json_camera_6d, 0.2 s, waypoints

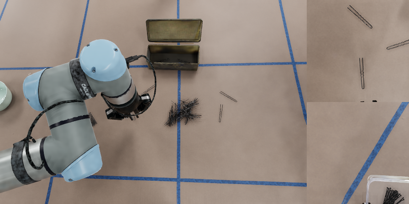R 504 32 664, 10 38 92, 88 -46 9, 3. L -62 40 688, 10 38 92, 93 -37 5, 15. Camera 706, -10 -38 -92
{"right": {"position": [0.504, 0.032, 0.664], "rotation": [-0.456, -0.804, 0.382, 0.885, -0.457, 0.094], "gripper": 0.003}, "left": {"position": [-0.062, 0.040, 0.688], "rotation": [-0.354, -0.851, 0.389, 0.930, -0.365, 0.048], "gripper": 0.015}}

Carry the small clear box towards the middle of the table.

{"right": {"position": [0.504, 0.032, 0.664], "rotation": [-0.456, -0.804, 0.381, 0.885, -0.457, 0.095], "gripper": 0.000}, "left": {"position": [-0.064, 0.045, 0.689], "rotation": [-0.379, -0.840, 0.388, 0.920, -0.388, 0.059], "gripper": 0.016}}
